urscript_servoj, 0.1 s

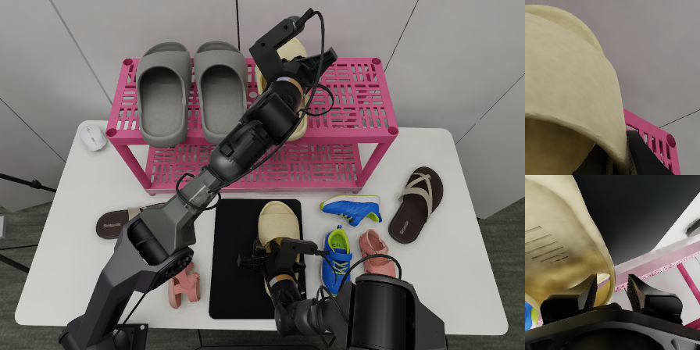R joints 78 115 -35 71 -50 12, 228 -20 62, 79 23 -56, 0 92 39, 37. L joints -49 131 -147 35 53 -82, 485 -85 400, 87 -29 -39, 5 -74 67, 7. Camera 2 -3 866, 46 -1 -89, 0 -100 1
servoj([1.3541, 2.0134, -0.6044, 1.2415, -0.8751, 0.2052]) # right
rq_move(160) # right
servoj([-0.8562, 2.2845, -2.5720, 0.6069, 0.9191, -1.4357]) # left
rq_move(238) # left

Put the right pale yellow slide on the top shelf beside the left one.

servoj([1.3140, 2.0541, -0.6263, 1.1758, -0.8524, 0.2396]) # right
rq_move(159) # right
servoj([-0.8563, 2.2856, -2.5728, 0.6069, 0.9191, -1.4349]) # left
rq_move(255) # left
